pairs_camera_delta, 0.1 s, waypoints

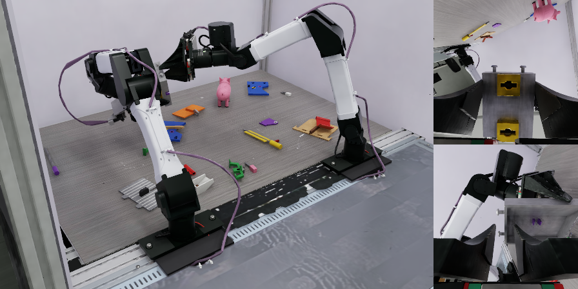R -157 -220 1345, -100 9 1, 6 58 81, 30. L -173 -159 1415, 72 20 67, -32 -76 57, 84. Camera 745, 0 -86 -50

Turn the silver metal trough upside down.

R: position x=+0 y=+1 z=+0 rotation rx=-0.1 ry=-0.1 rz=-0.1 grip=-30 | L: rotation rx=+0.3 ry=+0.2 rz=+0.0 grip=-41
